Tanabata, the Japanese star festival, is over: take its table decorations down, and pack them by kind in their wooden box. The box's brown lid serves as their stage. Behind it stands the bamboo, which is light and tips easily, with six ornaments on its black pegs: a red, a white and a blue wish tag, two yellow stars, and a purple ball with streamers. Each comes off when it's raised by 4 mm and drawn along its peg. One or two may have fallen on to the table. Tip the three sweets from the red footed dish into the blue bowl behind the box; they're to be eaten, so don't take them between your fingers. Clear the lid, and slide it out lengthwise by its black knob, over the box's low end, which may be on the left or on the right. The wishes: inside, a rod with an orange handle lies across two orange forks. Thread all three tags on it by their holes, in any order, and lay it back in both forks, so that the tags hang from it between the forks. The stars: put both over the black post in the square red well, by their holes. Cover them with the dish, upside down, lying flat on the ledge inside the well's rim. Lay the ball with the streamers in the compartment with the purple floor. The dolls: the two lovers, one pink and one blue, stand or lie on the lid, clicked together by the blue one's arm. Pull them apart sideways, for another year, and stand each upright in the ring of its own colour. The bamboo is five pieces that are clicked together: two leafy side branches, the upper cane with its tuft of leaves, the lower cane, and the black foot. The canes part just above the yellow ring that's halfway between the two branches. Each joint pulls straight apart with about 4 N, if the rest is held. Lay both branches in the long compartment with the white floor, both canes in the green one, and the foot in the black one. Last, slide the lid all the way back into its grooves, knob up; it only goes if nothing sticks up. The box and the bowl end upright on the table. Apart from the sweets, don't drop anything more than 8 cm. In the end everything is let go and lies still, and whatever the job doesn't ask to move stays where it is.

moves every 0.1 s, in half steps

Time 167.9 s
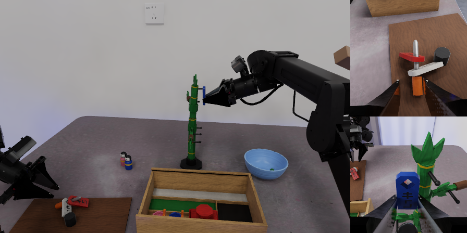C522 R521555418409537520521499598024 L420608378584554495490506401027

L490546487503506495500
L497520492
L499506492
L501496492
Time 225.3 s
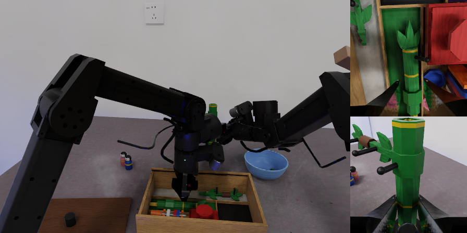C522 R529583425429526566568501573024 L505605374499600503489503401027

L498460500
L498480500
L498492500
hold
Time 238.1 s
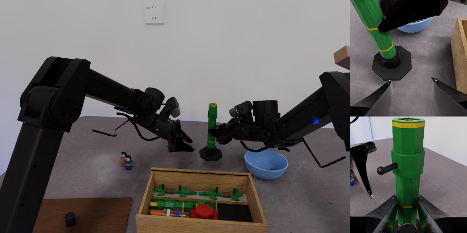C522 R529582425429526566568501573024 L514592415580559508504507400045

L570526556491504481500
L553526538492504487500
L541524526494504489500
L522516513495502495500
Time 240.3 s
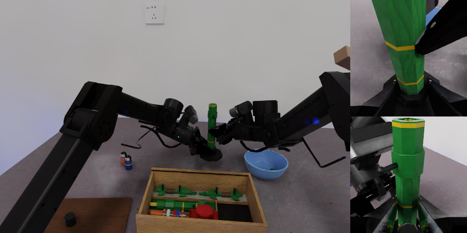C522 R529583425429526565568501573024 L532601425587549503502503400034

L500502502500500502491
L498504500500500502491
L500502500500498502491
R500492502
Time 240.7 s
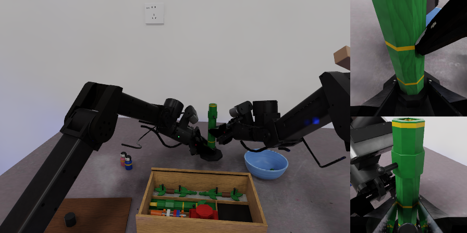C522 R529583425429526566568501573024 L532601425587549503502503400034

R500484502502498502490 L498502500499498504490
R500476502504498501490
R502468502507498503490 L498502500497498505490
R503464504509498503490
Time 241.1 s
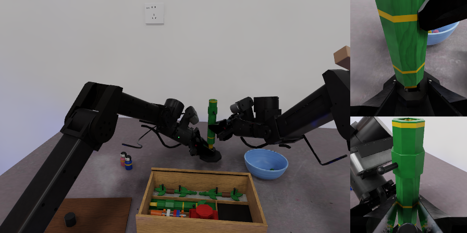C522 R529577425428523565567499574024 L531602425585553503503501400034

R505478505 L504494499498500500490
R507492503498502500490 L504490501
R506492501 L502492502498500500490
R506490501 L500496502
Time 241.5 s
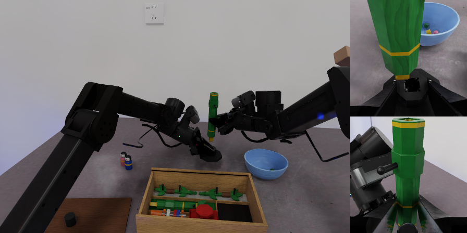C522 R529573426428520566567497574024 L532601425585553503503501400034

R504490501
R502494500492502499490 L500502498500500500490
R502498498489502498490 L500500500502500498490
R500502498488502498490 L500498500503502495490
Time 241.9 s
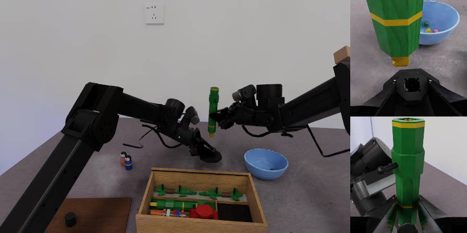C522 R529569426428521566567497574024 L532602425585553503503500400034

R498502498486504498490 L500492502507504493490
R500508498488504498490 L500494500505502493490
R502512500492504499490 L500492500
R504514501494502499490 L500488500
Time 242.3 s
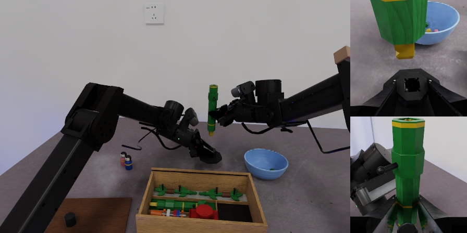C522 R529567425428523565567499574024 L532603425586551503503502400034

R502514502494502499490 L500488500
R504514501494502499490 L500490500
R502514502494502499490 L500494500
R502512502
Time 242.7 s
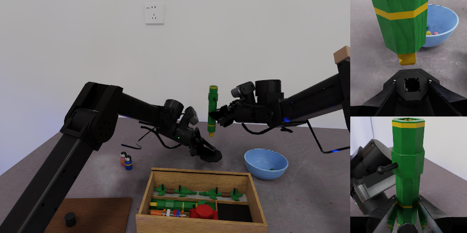C522 R529568425428524565567500574024 L532602425587550503502503400034

R503508504
R502508502
R502506502
R502504502
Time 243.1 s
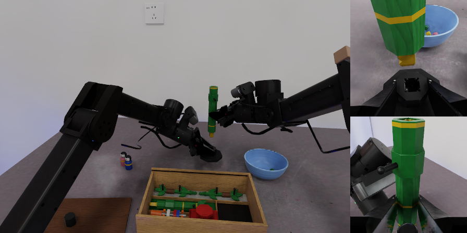C522 R529569425429525565568501574024 L532602425587550503502503400034

R500504500
hold
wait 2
L482490513499500516490
L463482524497500533490
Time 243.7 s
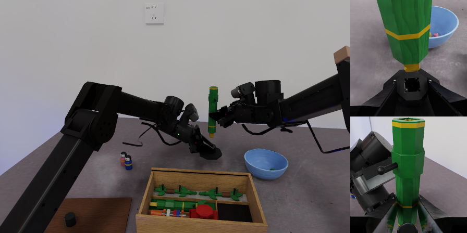C522 R529569425429525565568501574024 L531598427585553503502503400034

L424470504494500554490
L390474473489502569490
L433468426497490547490
L487464393510476523490
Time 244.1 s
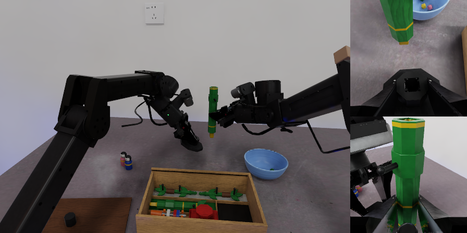C522 R529569425429525565568501574024 L517590419564577505506502400034

L521468381523470490490
L520476383525470468490
L494502388515468465490
L481508394509466468490
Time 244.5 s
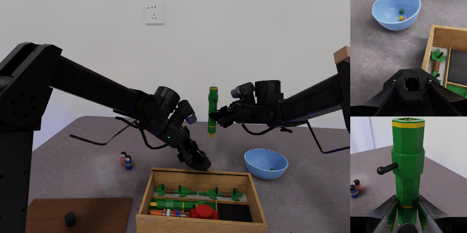C522 R529569425429525565568501574024 L517589392571566523522509403034

L497500391496460474490
L516498386484458478490
L558494408470448491490
L590494433460442500490
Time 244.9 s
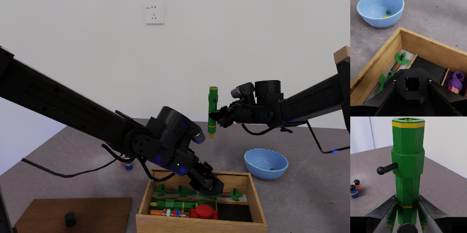C522 R529569425429525565568501574024 L524589369571563531545493411034

L591514483465452496490
L571542523474464490490
L540564536489476494490
L527562530499486494490
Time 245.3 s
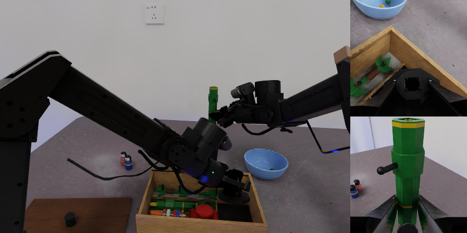C522 R529569425429525565568501574024 L536597369567567533559478423034

L517550519503492495490
L510546515504494499490
L506522513506496499490
L502508510506496499490
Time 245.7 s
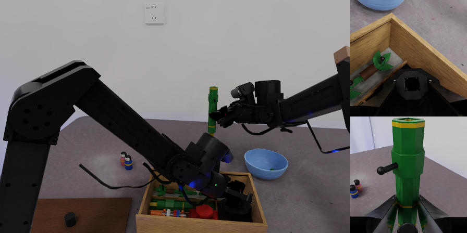C522 R529569425429525565568501574024 L539605370568566533560477424034

L500500510504496499490
L499500508
L499502508
L499502508
L499500508
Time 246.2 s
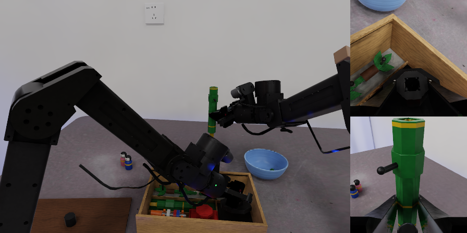C522 R529569425429525565568501574024 L539606371567565534561477424034

L501498506
L501498504
hold
hold
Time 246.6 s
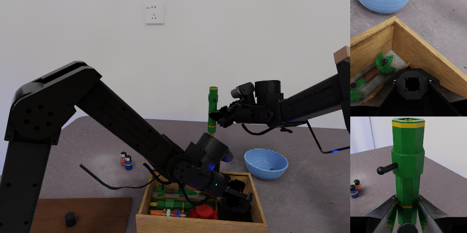C522 R529569425429525565568501574024 L539605371567565535561478424034

hold
L500508500
L500516500
L498524500
L498526498
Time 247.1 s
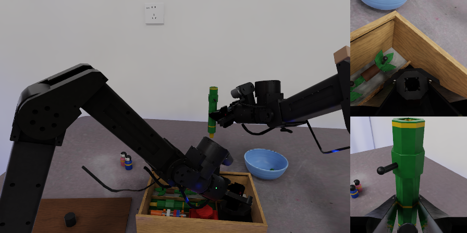C522 R529569425429525565568501574024 L539608371567565535561478424034

L498516500
L498506500
L498500500502500500514
L498502500502500500507
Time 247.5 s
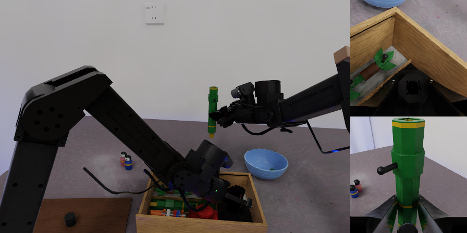C522 R529569425429525565568501574024 L539609371567565536561478424037

L498504498
L493508497
L493508497
L495506497
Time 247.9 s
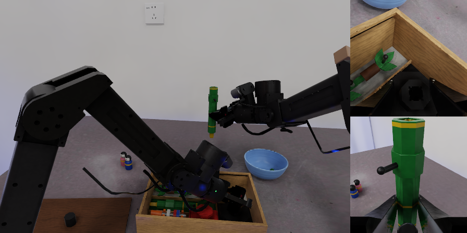C522 R529569425429525565568501574024 L539609371568564536561478424041

L498504498
L487490494
L478476487
L482456491
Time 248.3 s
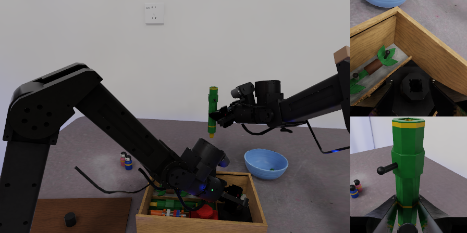C522 R529569425429525565568501574024 L536606370567564536561479424041

L491446495
L495452497
L497462496
L498482498
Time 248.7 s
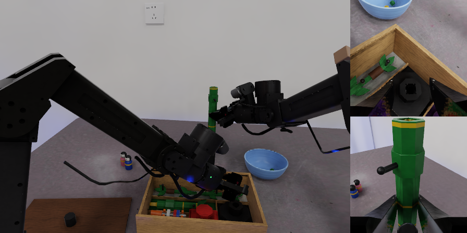C522 R529569425429525565568501574024 L535598370567564536561479424041

L500492498
hold
L502496500
L502496502
L502494502
L502496502
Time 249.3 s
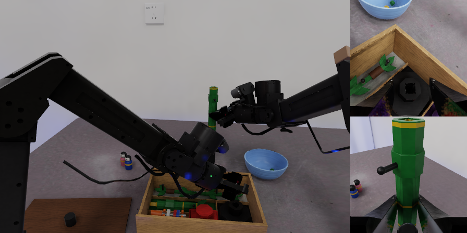C522 R529569425429525565568501574024 L535598369567565536561479424041

hold
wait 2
L483494523500496502494
L465488544501490504494
L436480571501484506500
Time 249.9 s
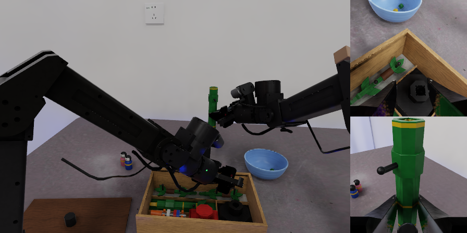C522 R529569425429525565568501574024 L531596375565565540565480427036

L419476586501482508500
L405474586499480508500
L399476579499480508500
R476508512490500489490 L392478572498480511500
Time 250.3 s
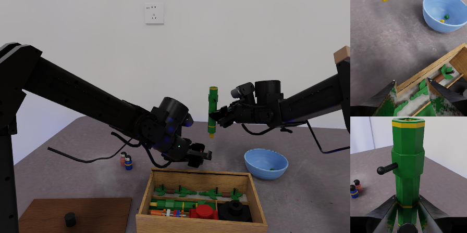C522 R529569426429526565568501573024 L512590393554568550577484438036

R451516522480500479490 L389476566498480511500
R420530507469496460490 L384482559498478511500
R407544487459492446490 L383492555498476511500
R417548449457486436490 L384518557496470511500
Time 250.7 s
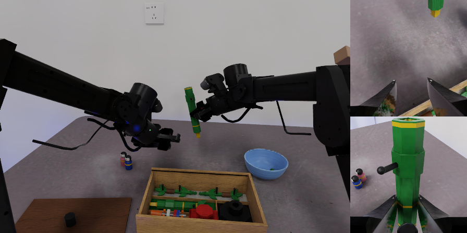C522 R512571427436554556565497576024 L489587405541571557587488453036

R436552415459482432490 L386536559494466513500
R464544390461476431490 L396562557492464515500
R482536373465472431490 L405578554492462515500
R500536362467466430490 L422574543496464513500
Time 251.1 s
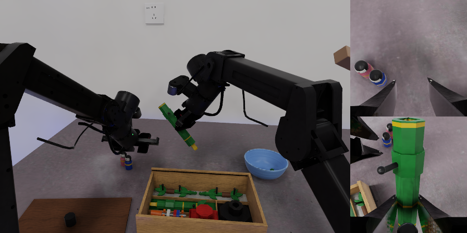C522 R502575409459585532549490587024 L470598416520576561597495475036

R512538360469462432490 L430562533498468511500
R518568374471460434490 L449546522499476506500
R519592390474460437490 L460536517499480504500
R518596420482466450490 L479520507500490502500
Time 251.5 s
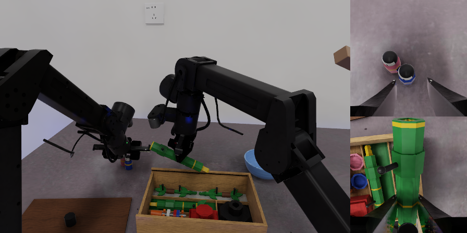C522 R503590386492599509521493597024 L461606420507578563599500489036

R517582441488470463490 L490510504
R514566471490482477490 L498504500
R508564489487492484490 L498504500
R507558495488496488490 L498506498
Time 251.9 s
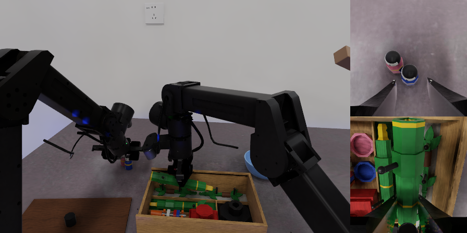C522 R504603381506600502511498599024 L460606420507577563599500490036

R511552492486498490490 L498506498
R509524494491498493490 L498506498
R507508495495500497490
R507500493
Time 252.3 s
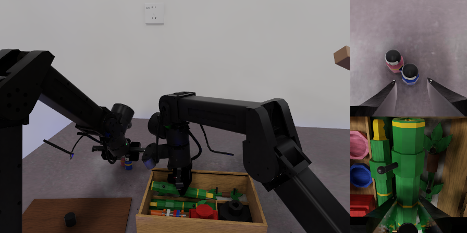C522 R505609380509600498510501599024 L460607420506577563599500490036

R507498493
R505494493
R507494493
R505496495
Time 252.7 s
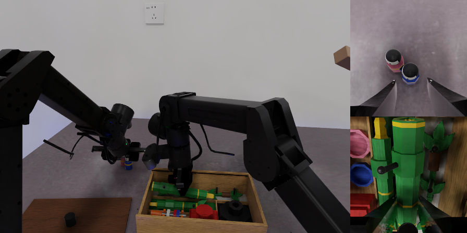C522 R505608380509600498510501599024 L460607420506578563599500490036

R504498497
hold
hold
hold
R500502500499500494490
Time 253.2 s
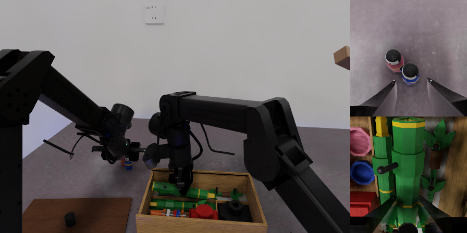C522 R505608380509600498510501599024 L460607420506578563599500490036

R500504498500498488490
R501510496500500486490
R501512494500500486490
R502520498500500490490
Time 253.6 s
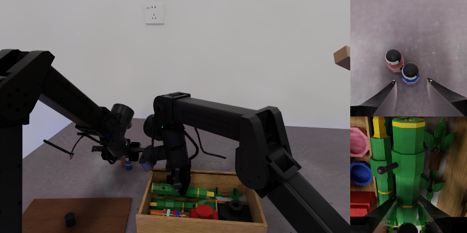C522 R505608380516599499510500600024 L460607420506578563599500490036

R502526498
R500524498500504498490
R498518498
R497510496500506500490
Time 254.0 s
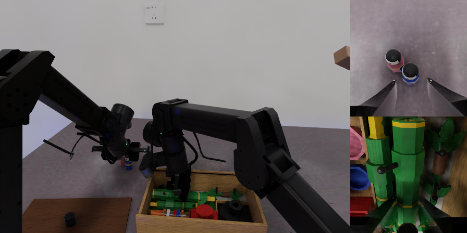C522 R506612380518598498511500599024 L460607420506578563599500490036

R497506496500508500490
R497502496
R497502496
R497502496498500500514
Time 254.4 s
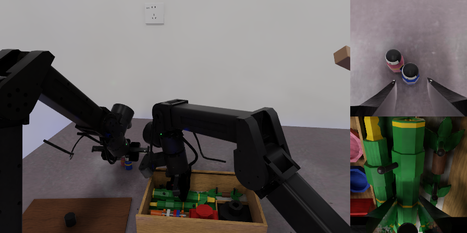C522 R506612380518598498514500599025 L460607420506578563599500490036

R497502496
R497504496498500500496
R497506494498500500490
R497506496498500500495
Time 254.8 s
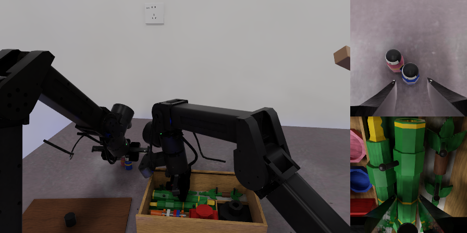C522 R505612379518598497514501599026 L460607420506578563599500490036

hold
hold
hold
R498482502502496500500
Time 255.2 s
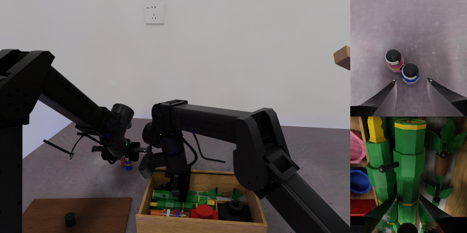C522 R505612379518598497513500599026 L460607420506578563599500490036

R495464505502492502500
R498446502507492505505
R502442500511494506505
R500446502513496508500
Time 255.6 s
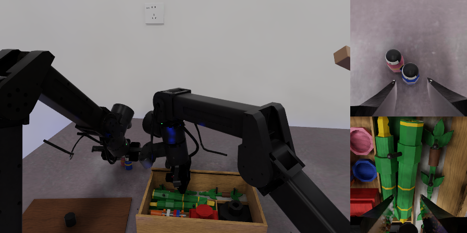C522 R505604379514599502511497599030 L460607420506578563599500490036

R497452505513498508500
R498474502507498503500
R500488502
R500494502
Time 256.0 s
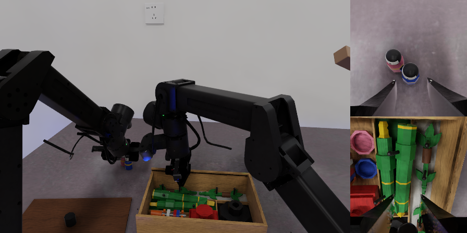C522 R504599380511599506511493599030 L460607420506578563599500490036

hold
hold
hold
hold
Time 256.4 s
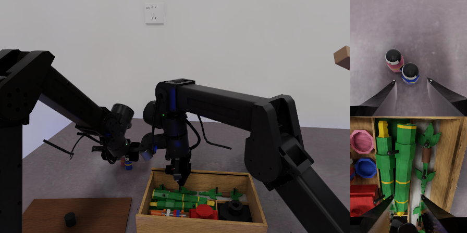C522 R504599380512599506510493599030 L460607420506578563599500490036

hold
L500514514
L502528526
L502528526
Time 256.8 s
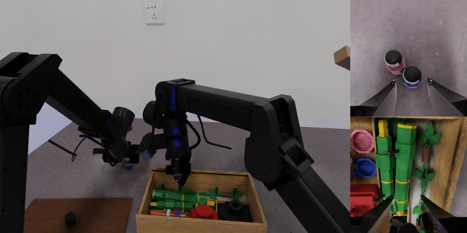C522 R504599380512599506510493599030 L460611422505578562600500491036

L504518522
L504506514
L503500508
L505498503502502500479
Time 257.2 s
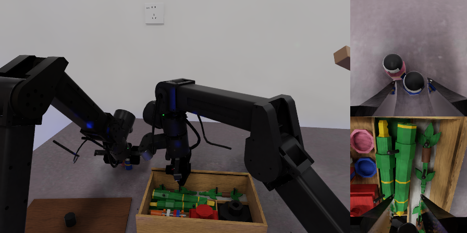C522 R504599380512599506510493599030 L460613424505578563600500491031

L505500503502502500479
L502500502500502500488
L502500502500502500491
L502500500500502500491
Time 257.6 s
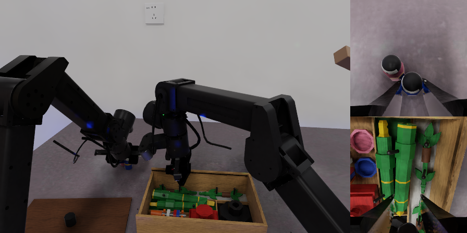C522 R504599380512599506510493599030 L460613425506577563600500491023

L502500500500500500491
L502484500
L502470500
L502462500
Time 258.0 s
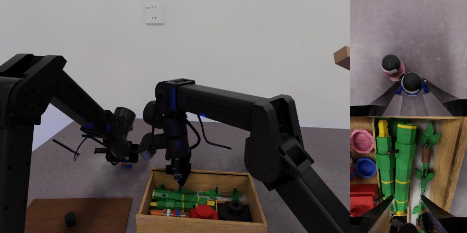C522 R504599380512599506510493599030 L460610425506578563600500491023

L500464502
L500478500
L500490500
L500492500
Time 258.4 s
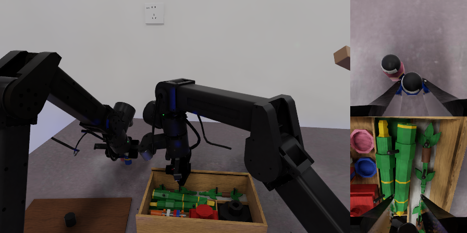C522 R504599380512599506510493599030 L460607425505578562600500491023

L500492502
L500492502
L500492502
L500494502
L500496502
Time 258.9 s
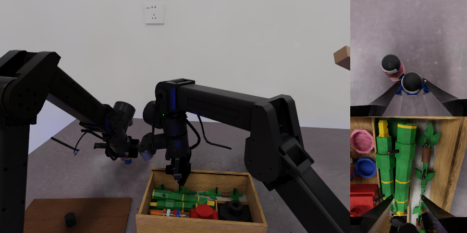C522 R504599380512599506510493599030 L460607425506578563600500491023

hold
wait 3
R493494505496498513500
R485490510490496528500
R477474520488490549500 L513484482496516503490
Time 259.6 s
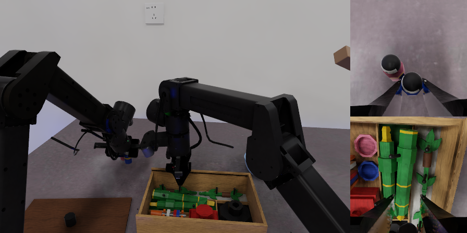C522 R503599380506600503509497600030 L460607425506577563600500491023

R470456529488486563500 L526470461493532505490
R467438532493482570500 L543452428487554506490
R464432530495478570500 L551446405485570508490
R470432527502480561500 L553446386485580508490
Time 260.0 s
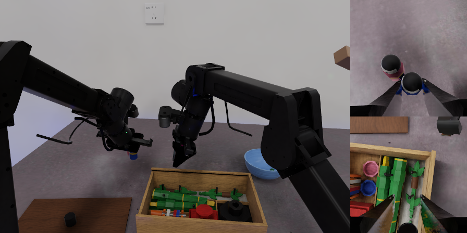C522 R499588387462592496499504600030 L468594412523581554591502458023

R479438522502482552500 L549452379487582508490
R486454516504486540500 L547468391490582504490
R490458512505490532500 L550482407492584501490
R493476505503494518500 L551496429495582497490
